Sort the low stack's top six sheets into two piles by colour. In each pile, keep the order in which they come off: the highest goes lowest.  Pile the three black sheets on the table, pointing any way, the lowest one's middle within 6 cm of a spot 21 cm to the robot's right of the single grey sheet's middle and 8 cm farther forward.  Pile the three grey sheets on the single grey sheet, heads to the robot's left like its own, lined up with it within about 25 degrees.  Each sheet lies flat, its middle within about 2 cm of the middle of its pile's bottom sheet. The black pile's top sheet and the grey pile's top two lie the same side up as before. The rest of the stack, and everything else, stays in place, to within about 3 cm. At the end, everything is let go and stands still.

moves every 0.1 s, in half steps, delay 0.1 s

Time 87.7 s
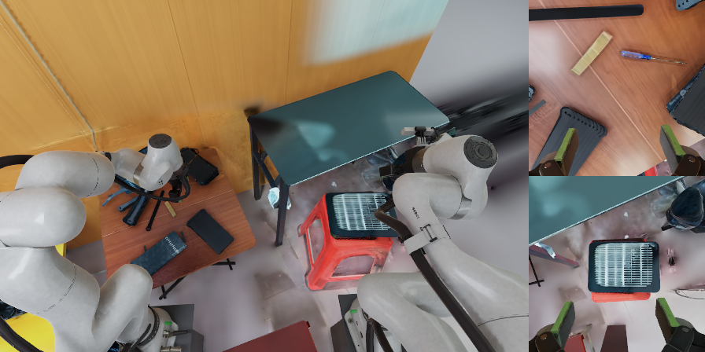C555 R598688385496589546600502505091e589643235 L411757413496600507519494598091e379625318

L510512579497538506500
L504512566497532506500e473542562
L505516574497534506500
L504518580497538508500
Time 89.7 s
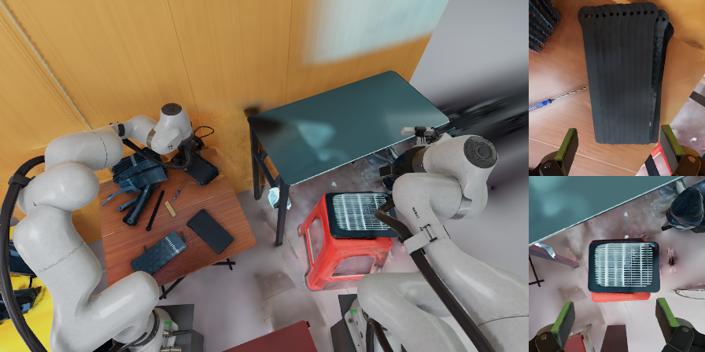C555 R598688385496589546600502505091e589643235 L414760452499600509561494579091e370647345

L483516513498500510500
L484514509498502510500
L483514505498502510500
L483514505498502510500
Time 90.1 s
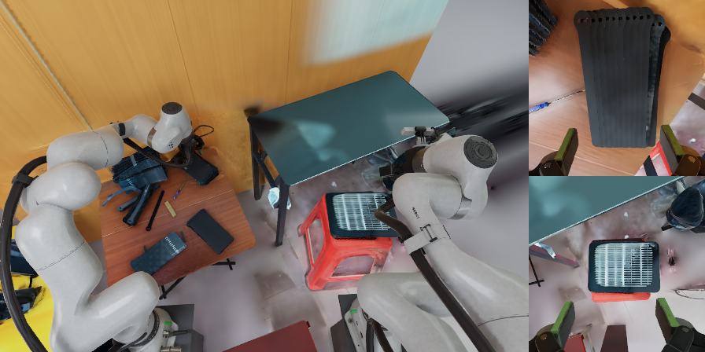C555 R598688385496589546600502505091e589643235 L413760453498600509561494579091e370649346

L487512504499500508500
L493508503
L498502502
hold
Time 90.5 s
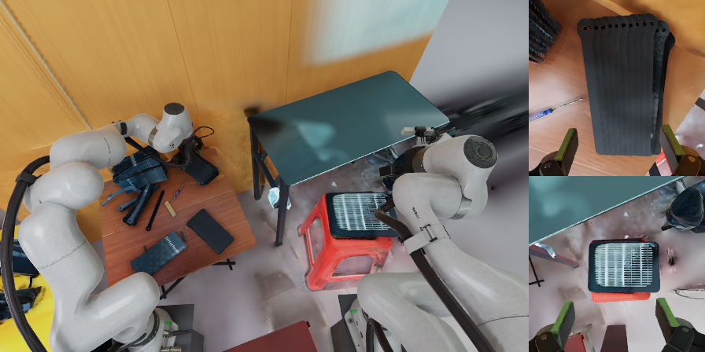C555 R598688385496589546600502505091e589643235 L411762453495600508562497578091e371649347

hold
hold
hold
hold
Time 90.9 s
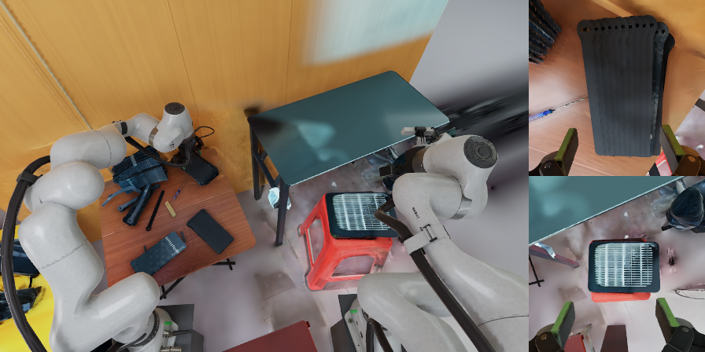C555 R598688385496589546600502505091e589643235 L411762454495600508562497579091e371650347

hold
L504518499497502495500
L508534499495502493500
L508536501495504493500
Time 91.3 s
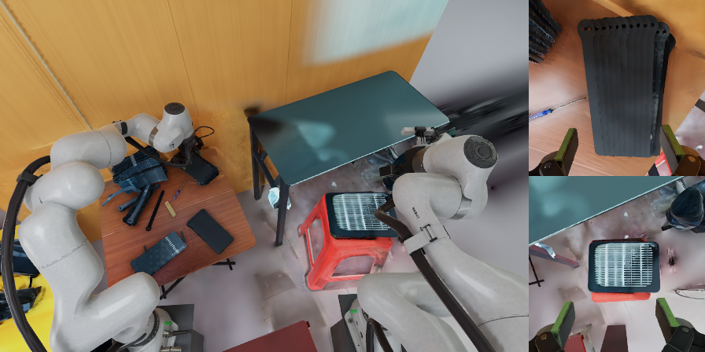C555 R598688385496589546600502505091e589643235 L412763453495600507561497579091e371651348

L509540506496504491500
L508538510497504491500
L508534512499506494500
L510528514499506494500
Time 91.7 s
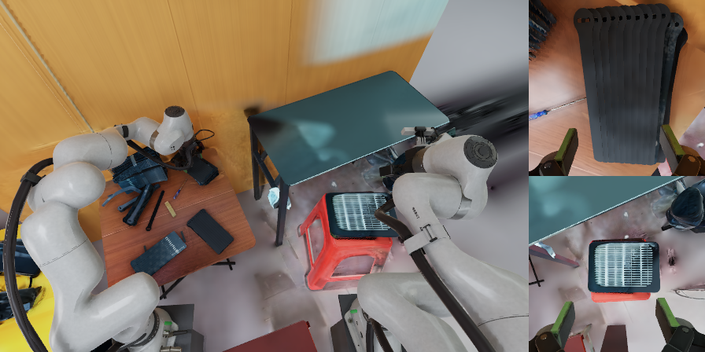C555 R598688385496589546600502505091e589643235 L412769453498600504561498579091e370654350

L510524514501506496500
L508520514503506496500
L508520514503506496500
L506516513503506496500
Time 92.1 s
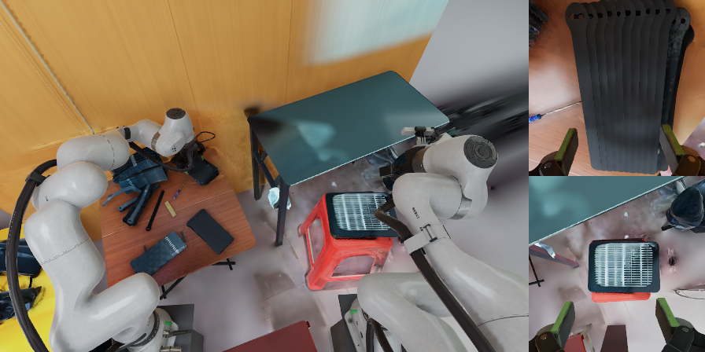C555 R598688385496589546600502505091e589643235 L413772453498600503561499579091e370656351

L506514513503506496500
L506512513503504496500
L506510513505504497500
L506506511505504497500
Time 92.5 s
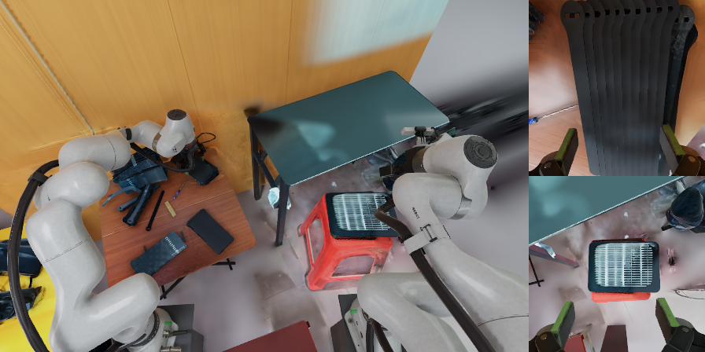C555 R598688385496589546600502505091e589643235 L413774453498600503561499579091e370657352

L504504511505504497500
L504502509503504496500
L504502509503504496500
L505502507503504496500
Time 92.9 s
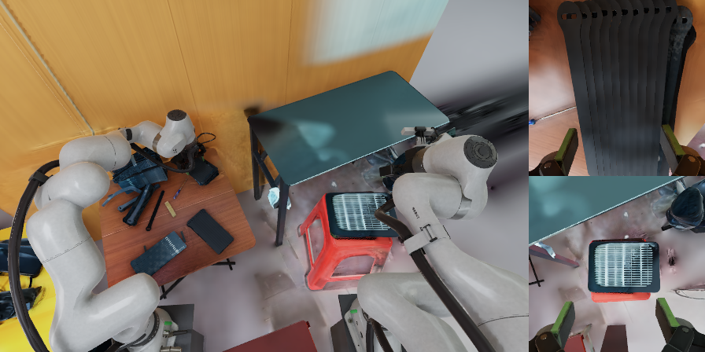C555 R598688385496589546600502505091e589643235 L413774454499600504562497579091e370658352

L503502505
hold
hold
hold
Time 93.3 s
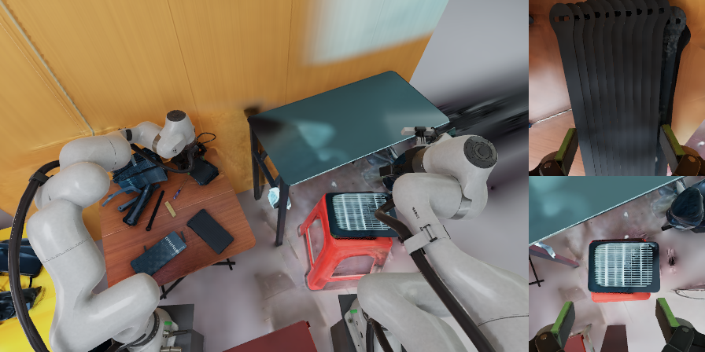C555 R598688385496589546600502505091e589643235 L413774455500600505563496578091e370658352

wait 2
L496498499
L492498501
L488498500
L484500499498496500500
L482500499
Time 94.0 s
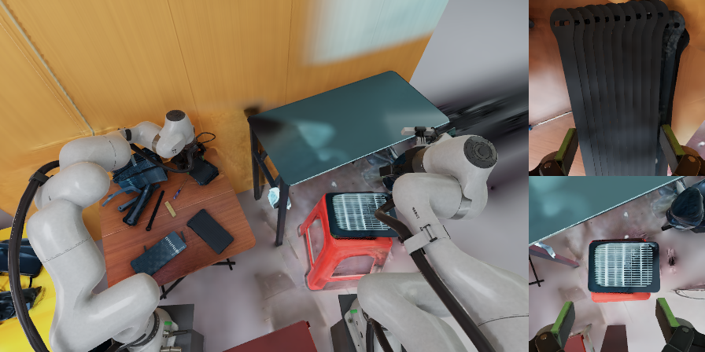C555 R598688385496589546600502505091e589643235 L412774455499600505563496578091e369658352

L482498497
L487500496
L491502492
L496506491
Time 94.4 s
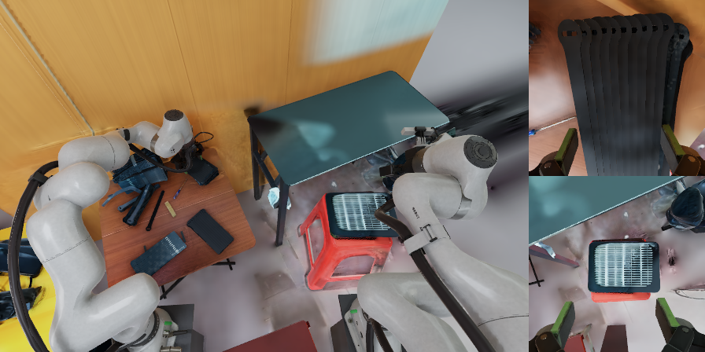C555 R598688385496589546600502505091e589643235 L410774456499600505562497578091e369658352

L498508489496498497500
L500512488
L501512486497498495500
L500510488
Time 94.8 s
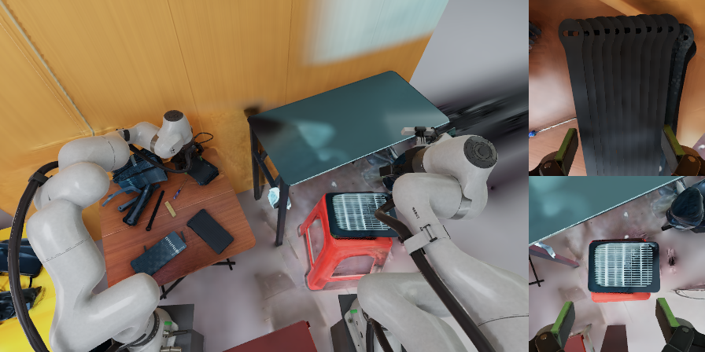C555 R598688385496589546600502505091e589643235 L410775456499600505562497578091e369658353

L500510488
L498510487
L499508486
L499508486
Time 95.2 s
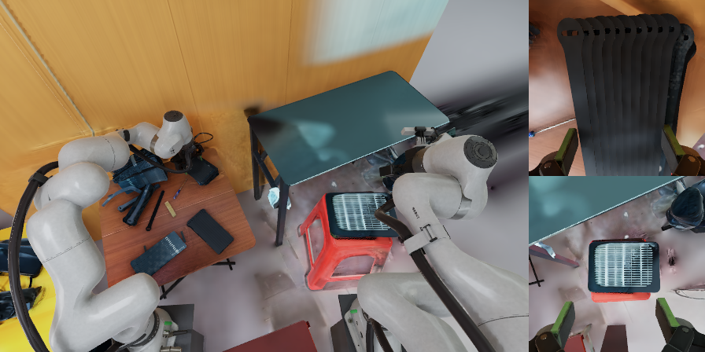C555 R598688385496589546600502505091e589643235 L410775456499600505562496579091e369659353

L499508486
L498506487
L498506487
L498506487
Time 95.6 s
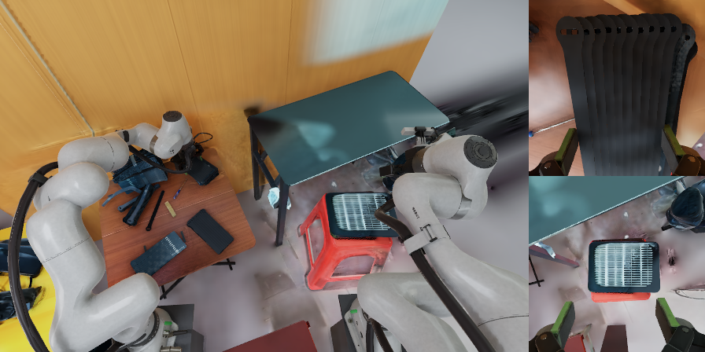C555 R598688385496589546600502505091e589643235 L410776456501600505561496579091e368659353

L498506487
L500506488
L500506490
L499504492
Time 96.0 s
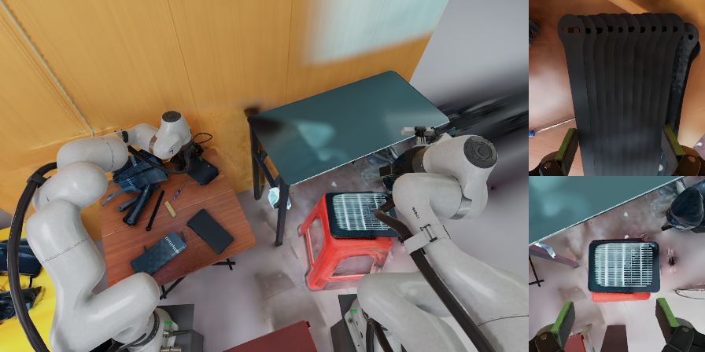C555 R598688385496589546600502505091e589643235 L410776455501600505561496579091e368659352

L501504492
L501504492
L501504494
L501504494
L501504494
L501504494
L501504494
L501504494
L501504494
L501504494
L501504494498500502486
L501504494498500502486
L499504492497500504489
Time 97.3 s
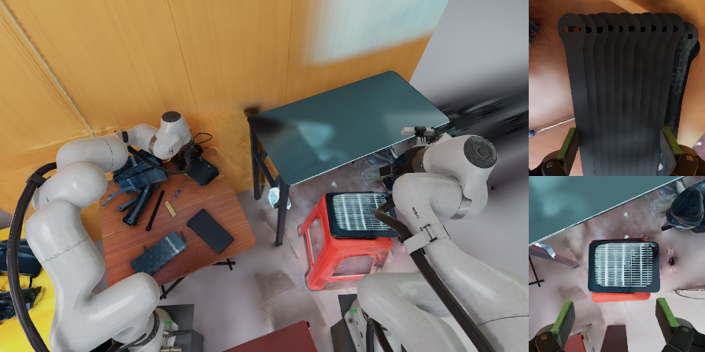C555 R598688385496589546600502505091e589643235 L410776455502600505561495579089e367659352

L499506492497500504489
L499506492497500504489
L499506492
L499506492
L499506492
L499506492
L499506492
L499506492
L499500492
L500494490
L503480482
L509464475
L521448451
L532432433
L537424421
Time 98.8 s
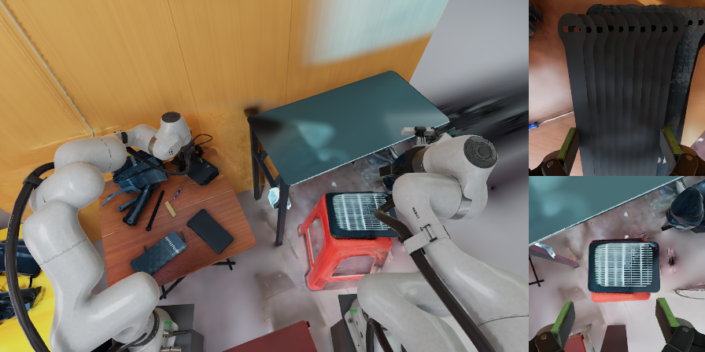C555 R598688385496589546600502505091e589643235 L413774449503600502562496579089e367656350

L533420419503498507490
L529424418505496507490
L516438446507496507490e537416442
L516444446509496508490e543418441
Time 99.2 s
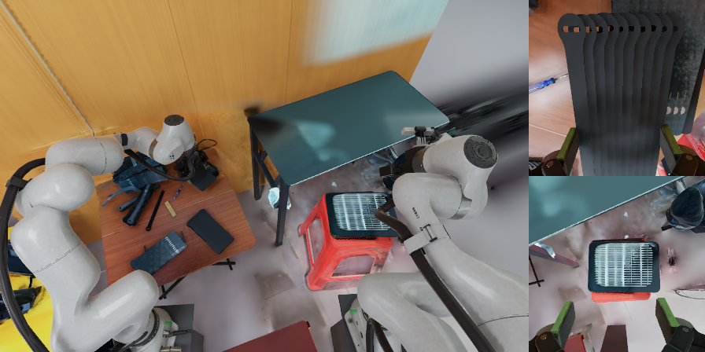C555 R598688385496589546600502505091e589643235 L419768436504600499563499578089e367647344

L519448442509496508490
L524446433509496508490
L518450455509496508490
L517452452509498508490
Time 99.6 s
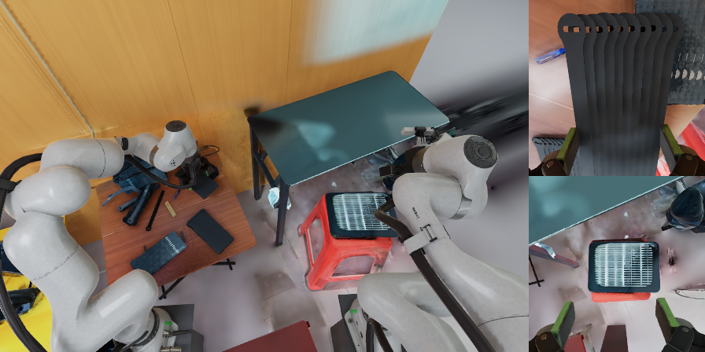C555 R598688385496589546600502505091e589643235 L423766425503600497563500577089e370640338

L519454449509498508490
L527454438509498508490
L520458457511498508490e555442441
L518460455510498510490e562440438
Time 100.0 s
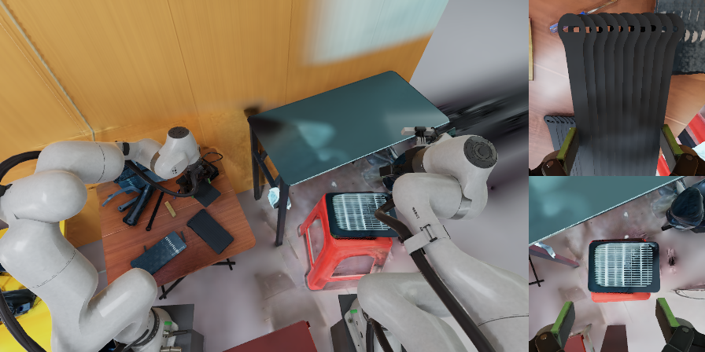C555 R598688385496589546600502505091e589643235 L427764414503600495564502577089e373634332

L519462451510498510490
L525464440508500510490
L517466460511500508490
L515472460510500510490
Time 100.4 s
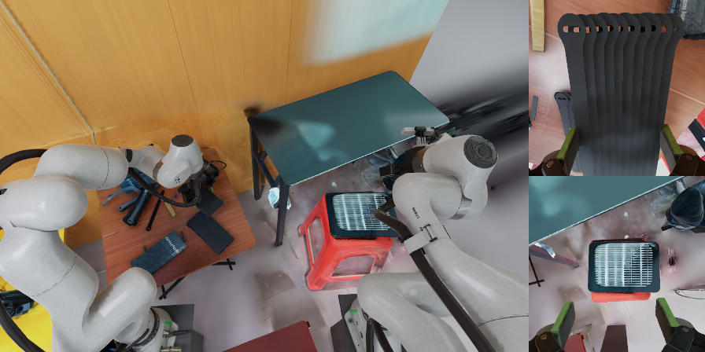C555 R598688385496589546600502505091e589643235 L430764402501600493565504576089e377629326

L518476457511500508490
L524480445509502508490
L518480467511502508490e576462439
L516490466510504510490e579466443
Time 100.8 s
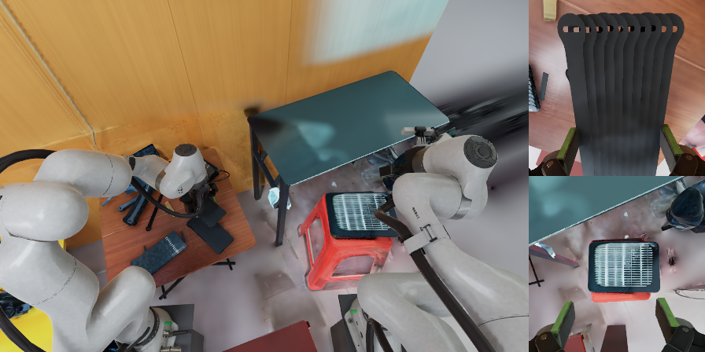C555 R598688385496589546600502505091e589643235 L434764391501600491565506576089e382625320

L517498464512504510490
L524504456513504508490
L523498476513504508490
L519512483513504508490
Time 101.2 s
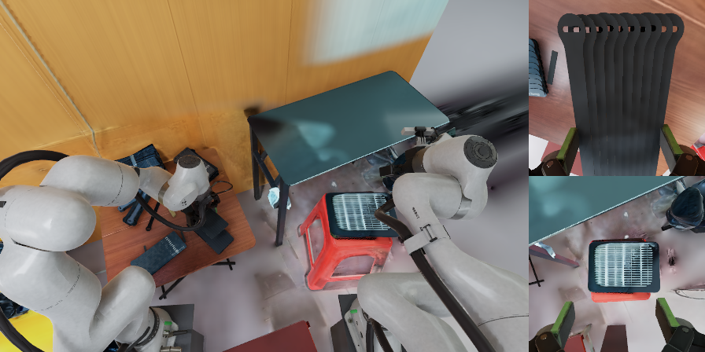C555 R598688385496589546600502505091e589643235 L436768380499599490566509575089e388622317

L517522495513502506490
L523528496513502504490
L526522505512502502490
L528522513512500500490
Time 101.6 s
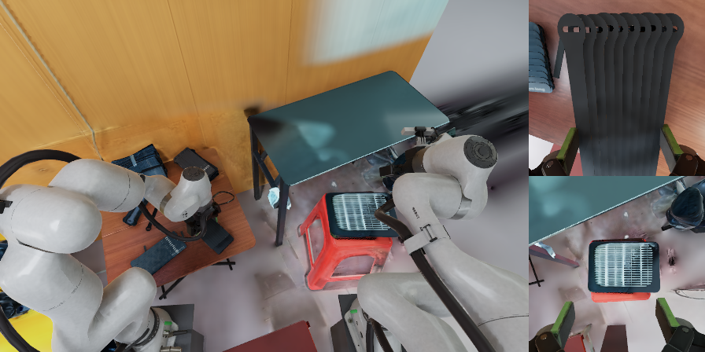C555 R598688385496589546600502505091e589643235 L435773374495599490566510574089e390623317

L528520525511500498490
L527520529511500498490
L527516531511500498490
L528512534511500498490
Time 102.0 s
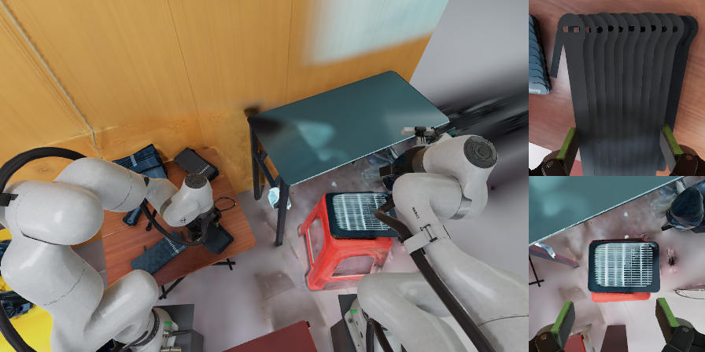C555 R598688385496589546600502505091e589643235 L435778372495599491566510574089e388624321

L528504538511500498490
L527502540511500498490
L527502543513500498490
L526504545513500498490
